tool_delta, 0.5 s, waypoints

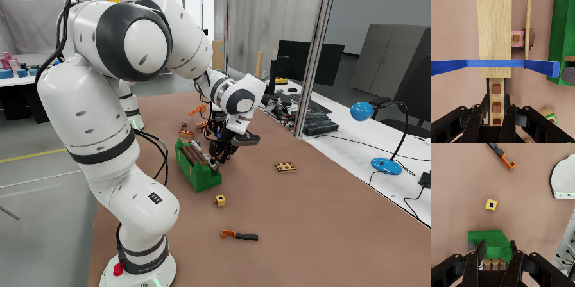R 7 519 694, -37 93 -5, -75 -33 -57, 50. L 13 614 1079, -2 100 -1, -87 -3 -50, 32. Camera 716, 0 53 85, 100 0 0

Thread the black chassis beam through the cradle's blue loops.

R500502497501500500499 L510517510500500500468
